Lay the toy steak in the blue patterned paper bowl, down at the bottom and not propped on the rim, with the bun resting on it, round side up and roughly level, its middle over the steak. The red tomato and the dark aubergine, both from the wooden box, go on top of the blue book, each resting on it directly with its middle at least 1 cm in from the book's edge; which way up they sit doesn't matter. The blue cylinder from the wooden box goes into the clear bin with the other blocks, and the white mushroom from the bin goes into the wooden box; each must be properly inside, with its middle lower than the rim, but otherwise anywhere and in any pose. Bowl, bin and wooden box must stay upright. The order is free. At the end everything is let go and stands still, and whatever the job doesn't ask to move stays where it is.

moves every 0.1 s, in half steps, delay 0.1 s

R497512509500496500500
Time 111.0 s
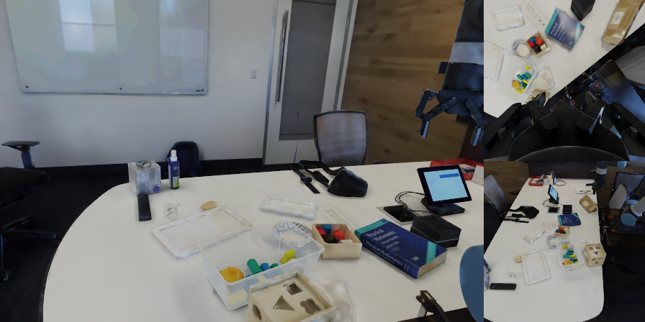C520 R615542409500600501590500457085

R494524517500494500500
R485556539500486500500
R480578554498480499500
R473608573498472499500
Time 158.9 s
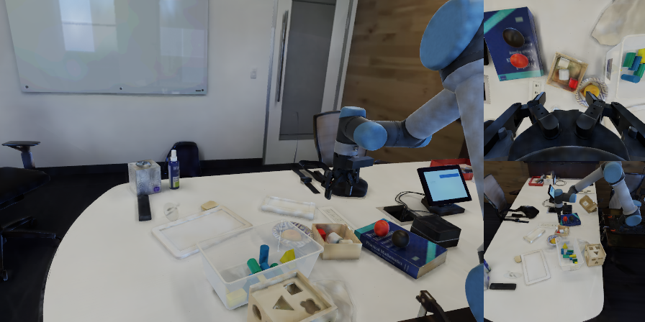C520 R590617488500600500410500455085

done
